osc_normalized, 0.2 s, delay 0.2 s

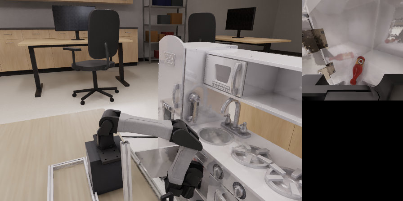R 413 -5 10, 68 72 -13, 73 -69 -4, 47. Camera -117 -695 734, 38 86 -35, 92 -40 0

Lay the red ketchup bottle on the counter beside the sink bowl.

[0.004, -0.002, 0.000, 0.002, 0.003, -0.002, -0.26]
